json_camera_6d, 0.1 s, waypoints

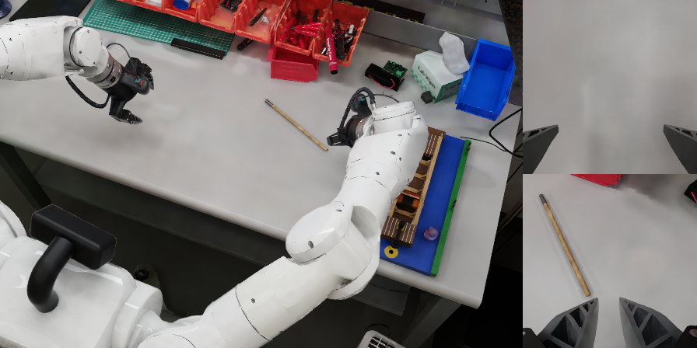R 202 -90 1301, -17 -7 98, 95 -26 15, 16. L -289 -174 1374, 31 30 90, -30 93 -21, 81. Camera 1181, 0 -51 -86
{"right": {"position": [0.202, -0.090, 1.301], "rotation": [-0.246, -0.963, -0.110, 0.954, -0.261, 0.146], "gripper": 0.016}, "left": {"position": [-0.289, -0.174, 1.374], "rotation": [0.904, 0.207, -0.374, -0.299, 0.932, -0.205], "gripper": 0.081}}

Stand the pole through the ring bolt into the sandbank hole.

{"right": {"position": [0.184, -0.101, 1.309], "rotation": [-0.297, -0.946, -0.132, 0.934, -0.317, 0.166], "gripper": 0.015}, "left": {"position": [-0.289, -0.174, 1.374], "rotation": [0.904, 0.214, -0.370, -0.305, 0.930, -0.206], "gripper": 0.081}}
